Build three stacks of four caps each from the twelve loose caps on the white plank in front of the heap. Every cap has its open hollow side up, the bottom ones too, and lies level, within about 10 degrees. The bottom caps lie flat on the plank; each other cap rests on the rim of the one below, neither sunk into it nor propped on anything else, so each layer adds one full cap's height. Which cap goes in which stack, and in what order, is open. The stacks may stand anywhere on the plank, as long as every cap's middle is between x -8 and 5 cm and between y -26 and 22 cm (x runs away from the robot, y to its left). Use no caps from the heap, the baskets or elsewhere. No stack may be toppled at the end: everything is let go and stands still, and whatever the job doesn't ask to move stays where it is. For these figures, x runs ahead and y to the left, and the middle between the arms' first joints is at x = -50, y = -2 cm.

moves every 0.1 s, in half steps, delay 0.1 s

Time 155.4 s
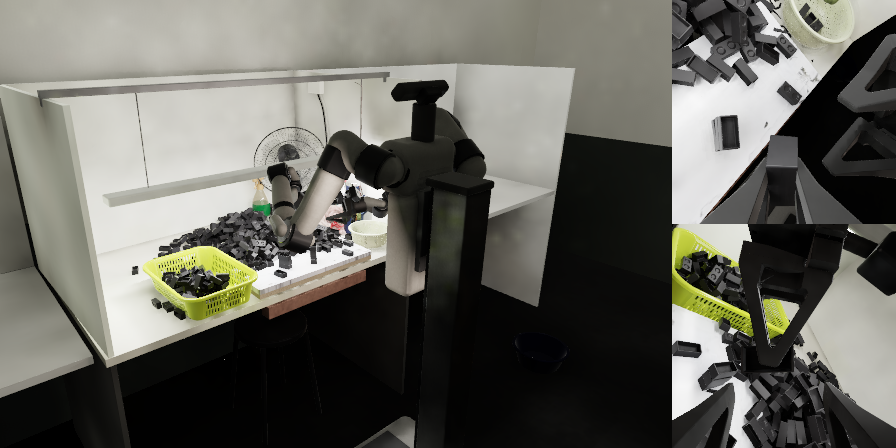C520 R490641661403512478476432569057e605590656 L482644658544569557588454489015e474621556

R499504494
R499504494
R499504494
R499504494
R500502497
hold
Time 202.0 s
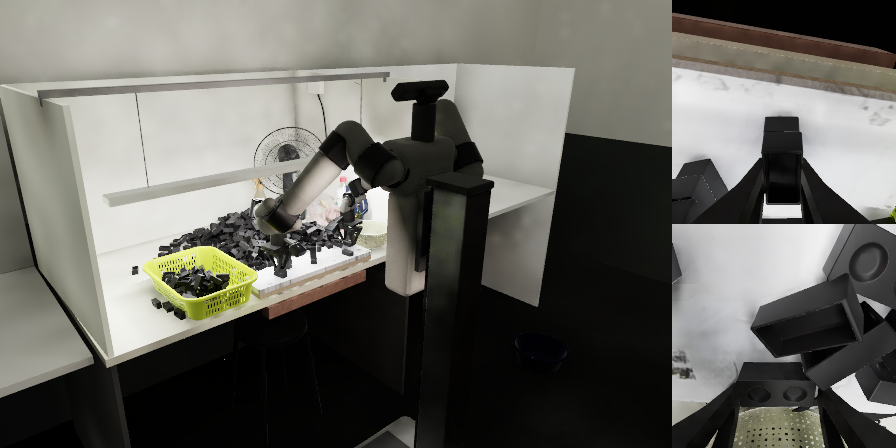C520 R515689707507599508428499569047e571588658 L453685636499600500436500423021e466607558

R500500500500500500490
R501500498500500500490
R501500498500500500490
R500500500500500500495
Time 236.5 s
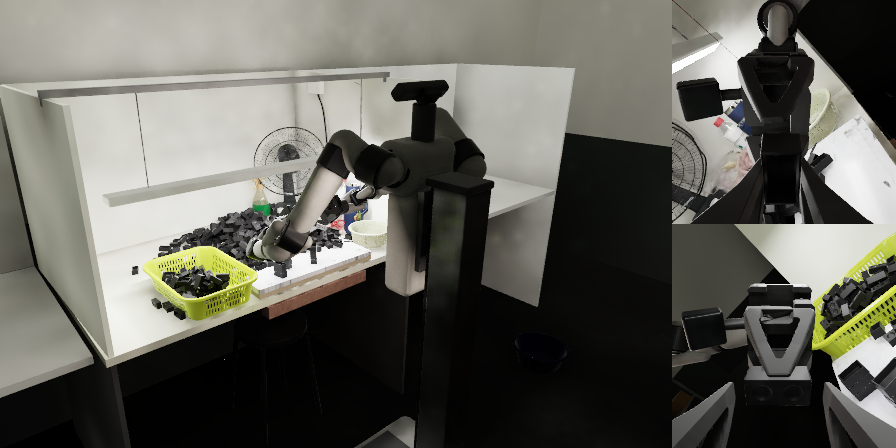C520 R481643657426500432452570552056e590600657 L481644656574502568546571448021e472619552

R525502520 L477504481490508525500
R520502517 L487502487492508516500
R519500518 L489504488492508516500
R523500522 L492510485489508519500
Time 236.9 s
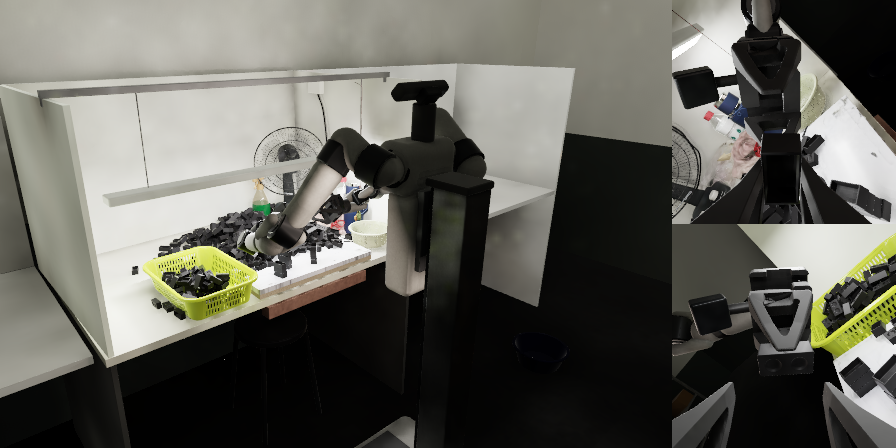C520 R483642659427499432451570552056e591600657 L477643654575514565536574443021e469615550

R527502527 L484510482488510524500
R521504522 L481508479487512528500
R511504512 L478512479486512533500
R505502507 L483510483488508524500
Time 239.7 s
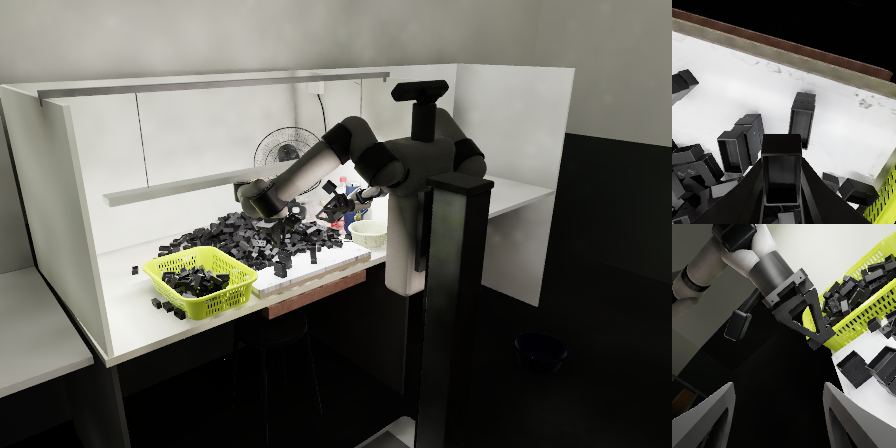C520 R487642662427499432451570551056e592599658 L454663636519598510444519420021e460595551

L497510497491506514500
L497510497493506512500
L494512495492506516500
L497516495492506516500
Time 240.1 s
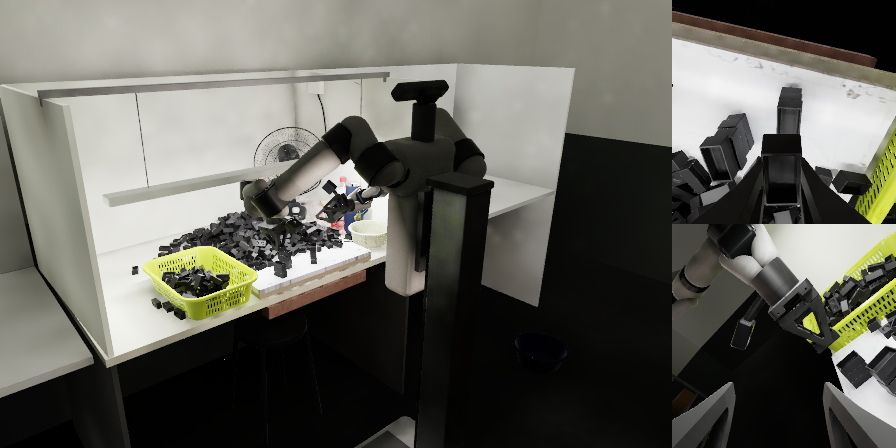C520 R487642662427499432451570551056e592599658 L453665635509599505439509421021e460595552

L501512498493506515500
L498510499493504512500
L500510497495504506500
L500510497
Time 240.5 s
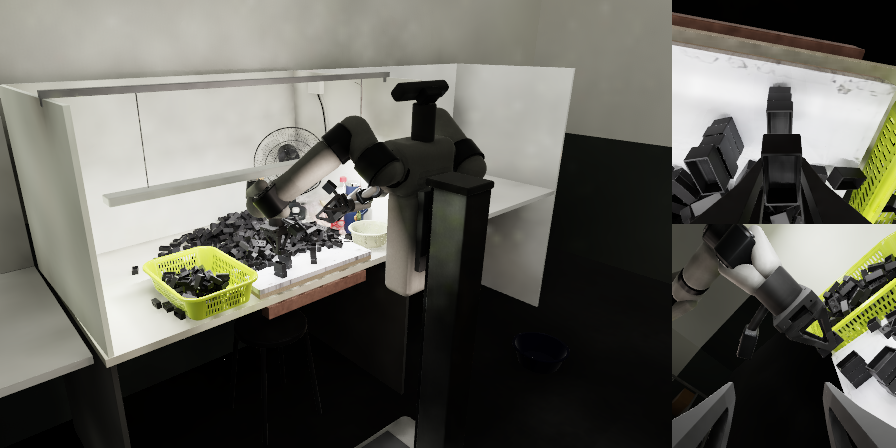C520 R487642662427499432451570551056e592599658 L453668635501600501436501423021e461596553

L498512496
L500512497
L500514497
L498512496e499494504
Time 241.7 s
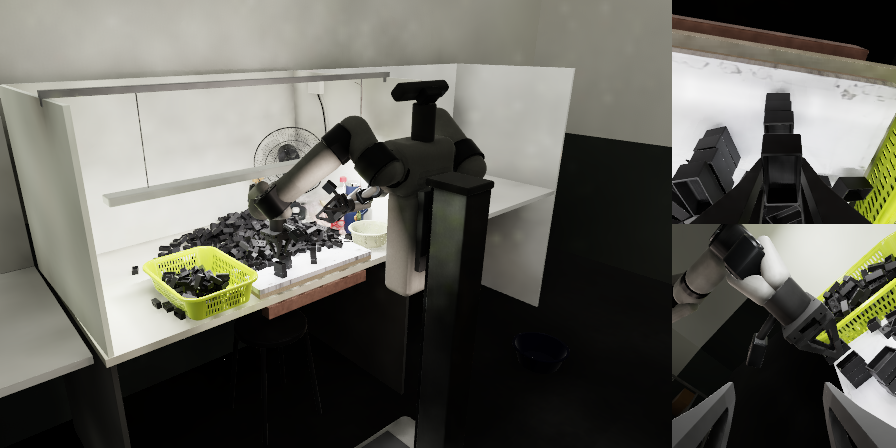C520 R487642662427499432451570551056e592599658 L453672635500600500435500424021e461597555

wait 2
L498506499
L498508499
L500510500
L502510501
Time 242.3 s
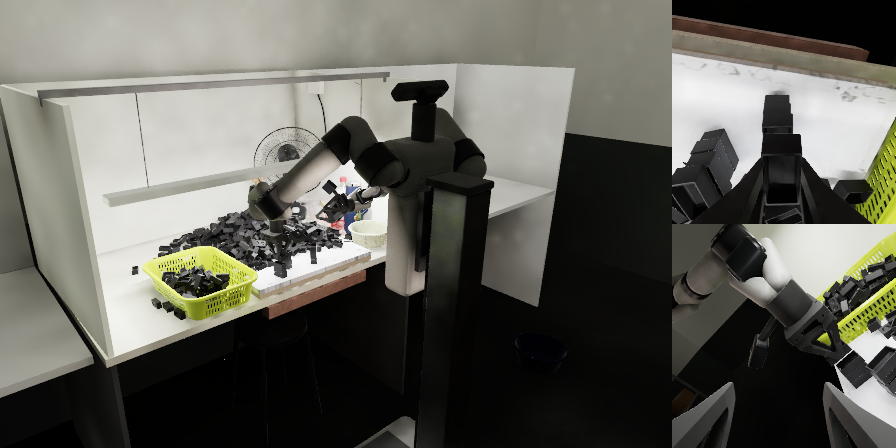C520 R487642662427499432451570551056e592599658 L453673635500600500436499424021e462598555

L500510503500498500500
L499510502
L499508502
L496506502
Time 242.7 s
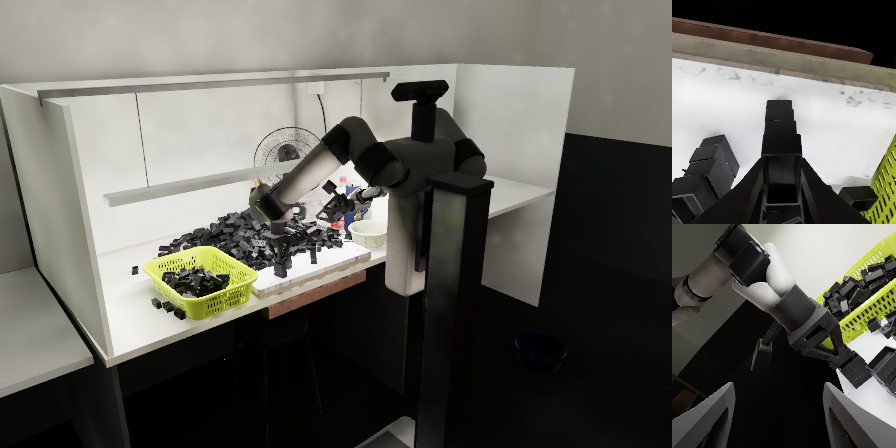C520 R487642662427499432451570551056e592599658 L454675635500600499435499424021e462599555

L497502503
hold
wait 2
L497502503
L497506503
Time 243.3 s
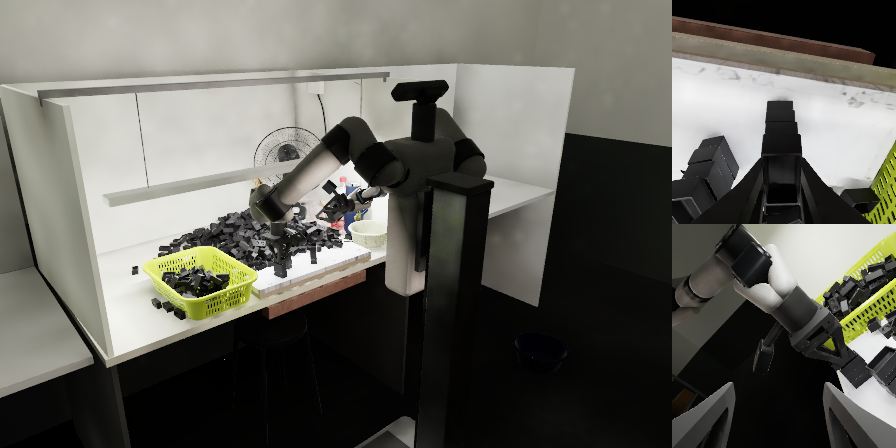C520 R487642662427499432451570552057e592599658 L454676636500600500436499423021e462599556

L497506503
L499504502
hold
hold
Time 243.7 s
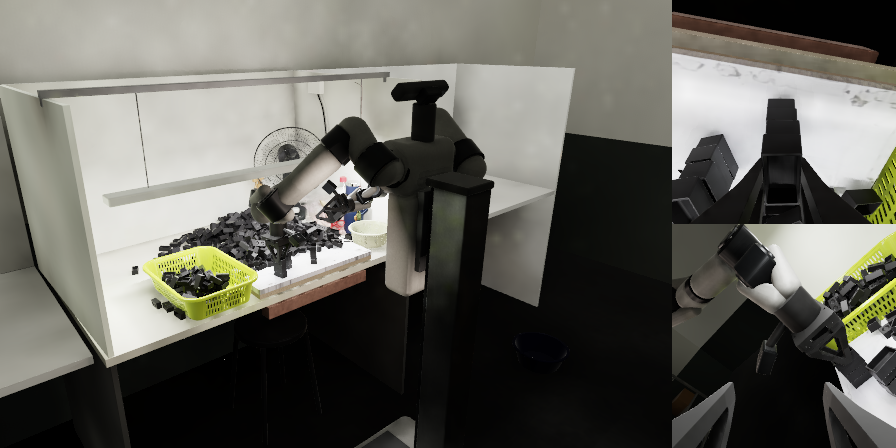C520 R487642662427499432451570552057e592599658 L453677636499600500436499423021e463600556

hold
L498500499500500500528
L498500499500500500528
L500500500500500500517
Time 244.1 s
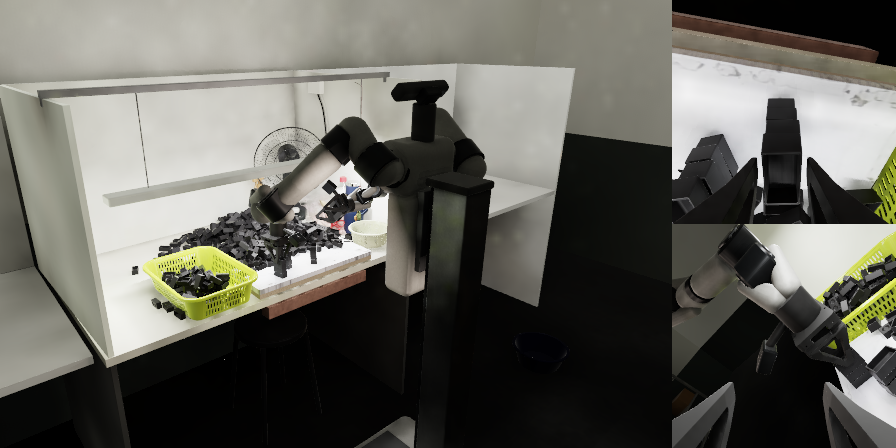C520 R487642662427499432451570552057e592599658 L453677636500600500436499423038e463600556

hold
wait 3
L495496496
L494494492
L494466495
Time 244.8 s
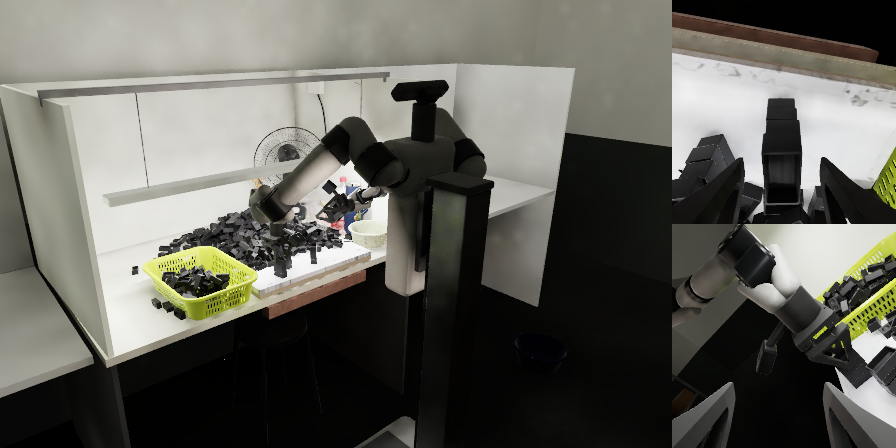C520 R487642662427499432451570552057e592599658 L453677636500600500436499423047e462599556

L494442495
L509418474
L522412448
L516448443
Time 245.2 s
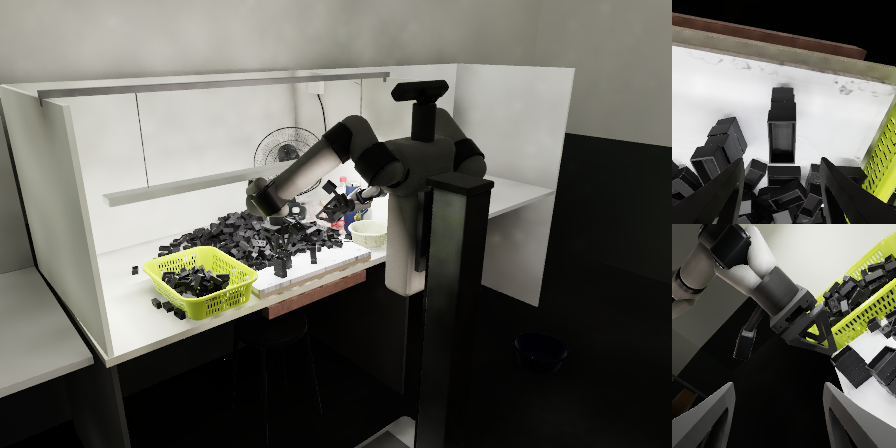C520 R487642662427499432451570552057e592599658 L455664634501600502436502423047e460593551

L498480459495498503500
L502492473
L514492477
L509492479
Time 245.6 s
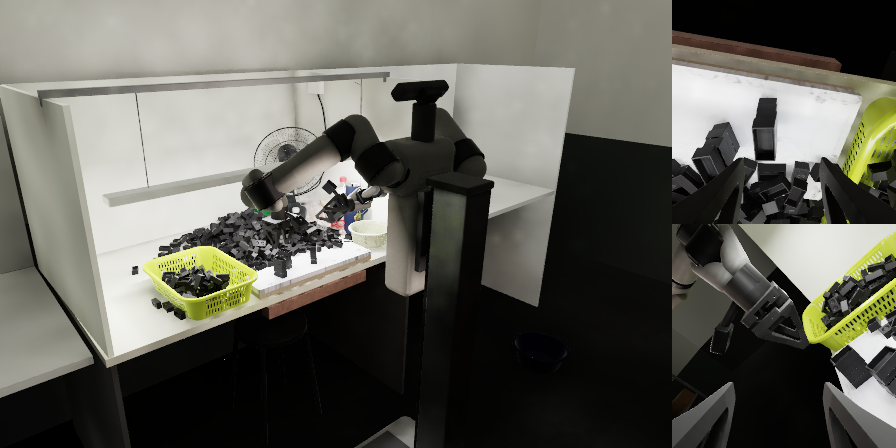C520 R487642662427499432451570552057e592599658 L456659628500600501436501423047e458587544

L508496481e497476487
L507496482e498476490
L506490489
L506488489
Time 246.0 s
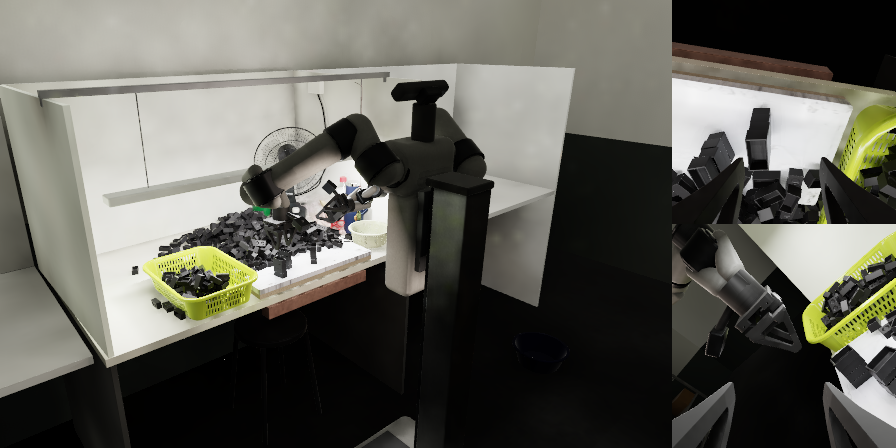C520 R487642662427499432451570552057e592599658 L457659624499600499436499423047e458584542

L510492491
L510494491
L510494491
L510494491
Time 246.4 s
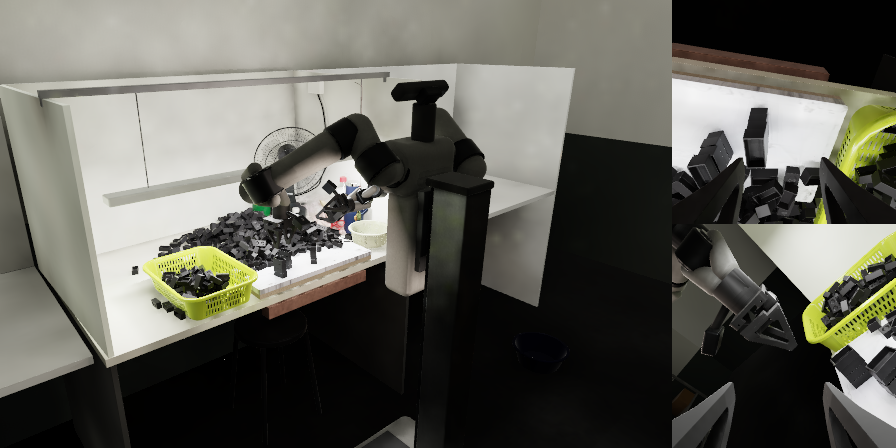C520 R487642662427499432451570552057e592599658 L458657623499600500436499423047e458583540

L510494491
L509494489
L509494489
L509494489
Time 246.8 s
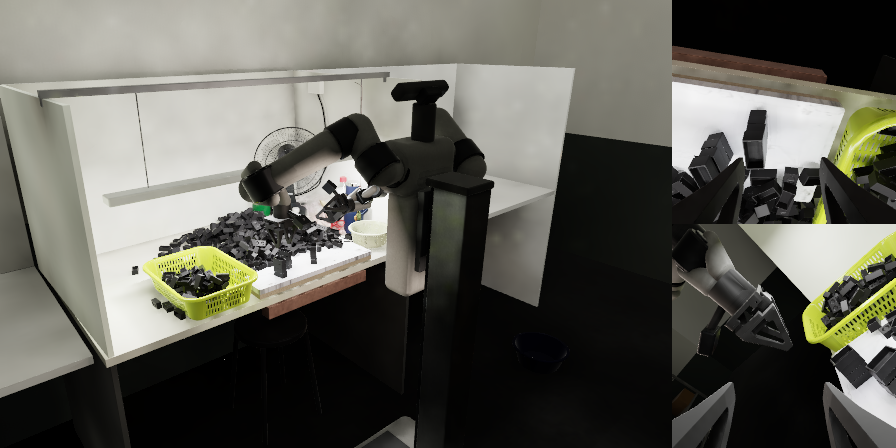C520 R487642662427499432451570552057e592599658 L458656622499600500436499423047e458582539

L510494491
L510494491
L509496492
L507498495
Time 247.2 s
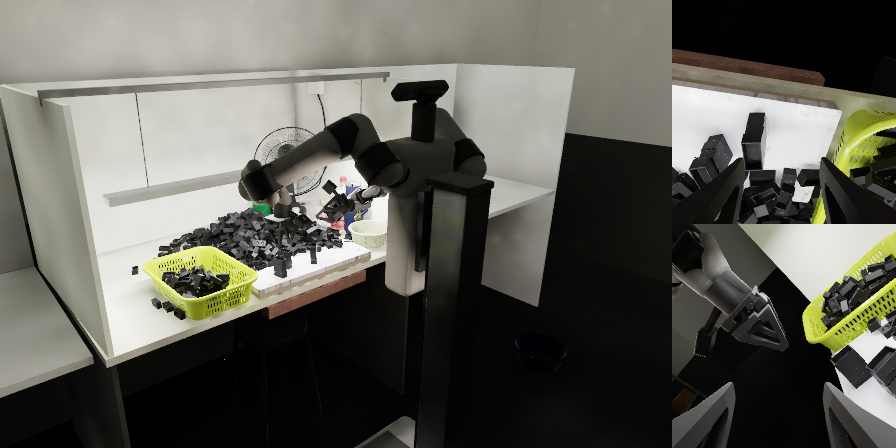C520 R487642662427499432451570552057e592599658 L459655620499600500436499423047e458581537

L507498498
L507498498
L507498498
L507498498
L507498498
L507498498
L504498498
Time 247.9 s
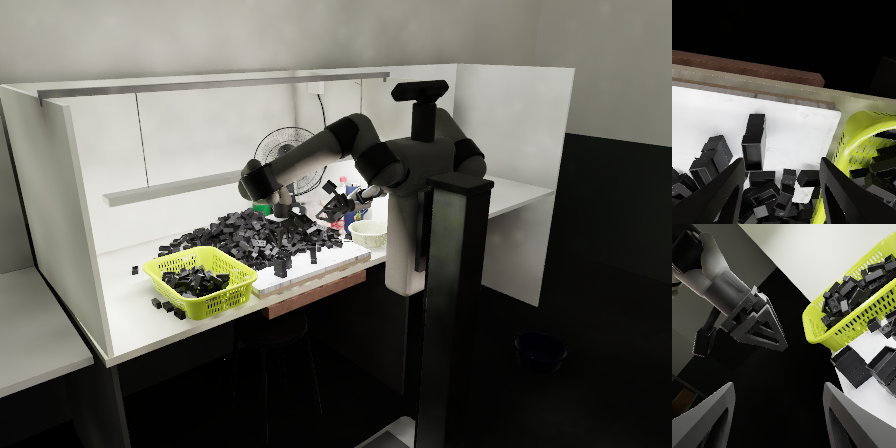C520 R487642662427499432451570552057e592599658 L459655620499600500436499423047e458580537

hold
hold
hold
hold
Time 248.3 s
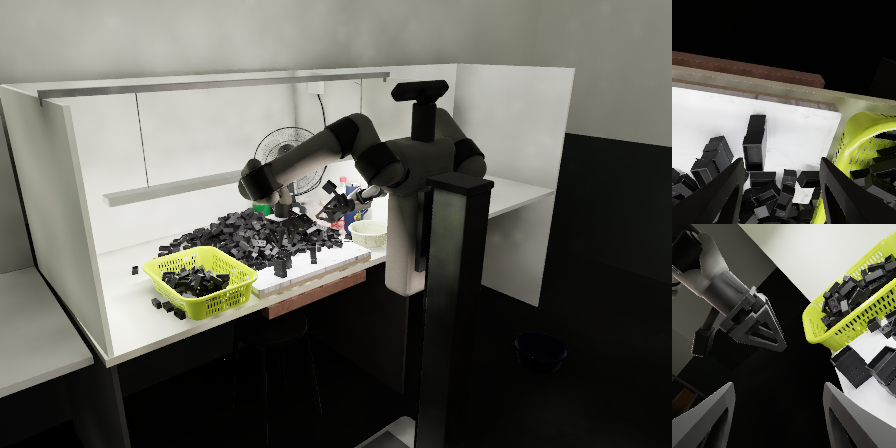C520 R487642662427499432451570552057e592599658 L460655620500600500436499423047e458580537

hold
hold
hold
hold
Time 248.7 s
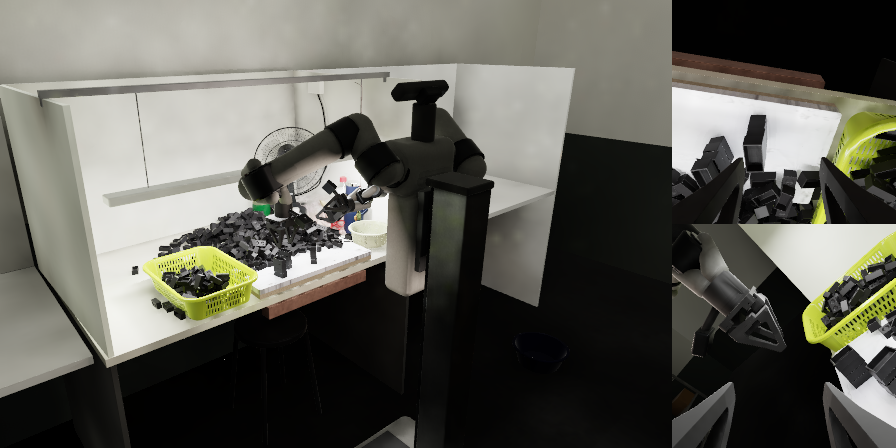C520 R487642662427499432451570552057e592599658 L460655620500600500436500423047e458580537

hold
hold
hold
hold
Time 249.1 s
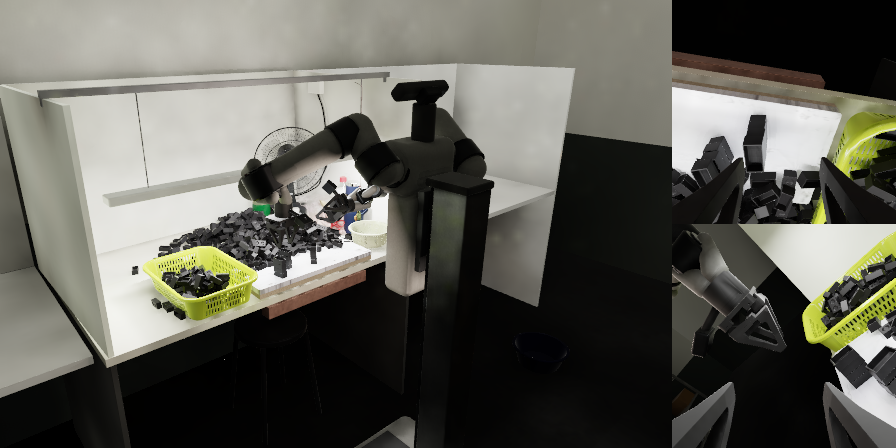C520 R487642662427499432451570552057e592599658 L460655620500600500436500423047e458580537

done
